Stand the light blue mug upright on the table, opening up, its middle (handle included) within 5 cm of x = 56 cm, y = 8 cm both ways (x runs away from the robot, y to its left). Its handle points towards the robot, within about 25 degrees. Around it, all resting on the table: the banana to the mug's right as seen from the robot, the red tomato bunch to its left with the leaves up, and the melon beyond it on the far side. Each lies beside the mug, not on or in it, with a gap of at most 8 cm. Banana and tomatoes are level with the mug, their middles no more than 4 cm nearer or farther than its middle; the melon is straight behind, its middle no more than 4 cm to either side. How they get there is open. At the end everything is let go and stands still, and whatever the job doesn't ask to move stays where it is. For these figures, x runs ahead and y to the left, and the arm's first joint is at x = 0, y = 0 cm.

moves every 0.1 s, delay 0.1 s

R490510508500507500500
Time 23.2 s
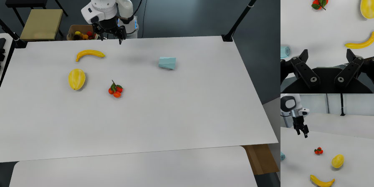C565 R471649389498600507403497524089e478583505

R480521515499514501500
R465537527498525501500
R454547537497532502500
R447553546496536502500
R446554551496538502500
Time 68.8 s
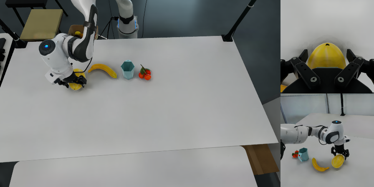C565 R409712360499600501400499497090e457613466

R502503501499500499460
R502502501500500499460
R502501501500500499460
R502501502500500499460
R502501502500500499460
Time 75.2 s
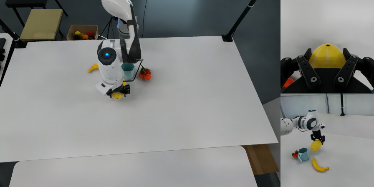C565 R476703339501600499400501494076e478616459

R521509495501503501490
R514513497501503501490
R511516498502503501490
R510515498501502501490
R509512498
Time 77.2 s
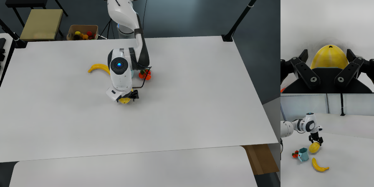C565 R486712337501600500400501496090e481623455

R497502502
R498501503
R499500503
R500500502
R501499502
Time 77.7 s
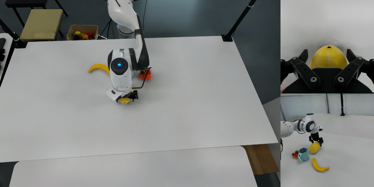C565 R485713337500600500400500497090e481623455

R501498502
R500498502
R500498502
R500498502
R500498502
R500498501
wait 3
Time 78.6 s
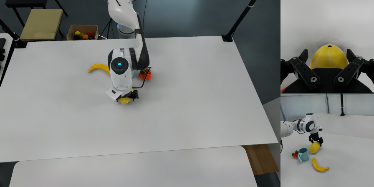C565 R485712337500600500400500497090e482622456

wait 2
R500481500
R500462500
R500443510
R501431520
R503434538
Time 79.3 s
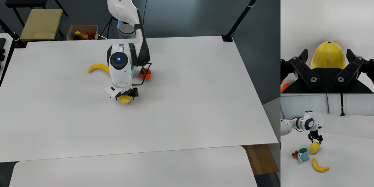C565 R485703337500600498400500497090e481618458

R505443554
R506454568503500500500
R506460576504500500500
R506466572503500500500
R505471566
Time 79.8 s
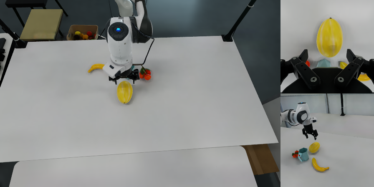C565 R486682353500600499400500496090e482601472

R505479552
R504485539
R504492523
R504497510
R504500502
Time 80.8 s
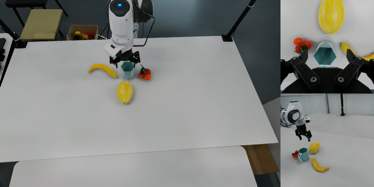C565 R487675370499600500400499496090e481589489

R502499497
R501499497
R500499497
R500499498
R500499498
R500499498
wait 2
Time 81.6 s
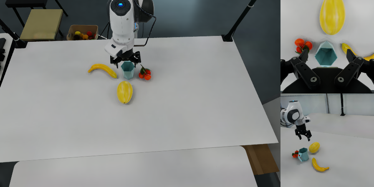C565 R488674370500600500400500496090e481589489

hold
hold
hold
hold
hold
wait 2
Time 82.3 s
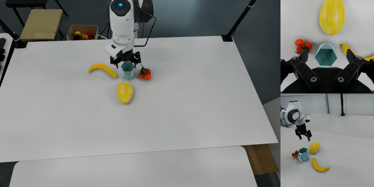C565 R488675369500600500400500496090e481589488

hold
hold
hold
hold
hold
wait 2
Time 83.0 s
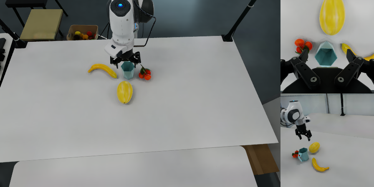C565 R488675369500600500400500496090e481590488

hold
hold
hold
hold
hold
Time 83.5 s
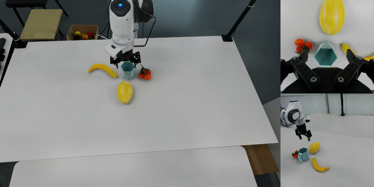C565 R488675369500600500400500496090e481590488

hold
hold
hold
hold
hold
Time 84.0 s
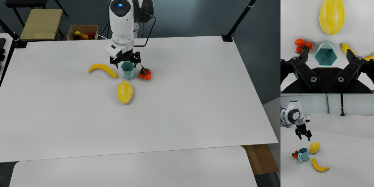C565 R488675369500600500400500496090e481590488

done
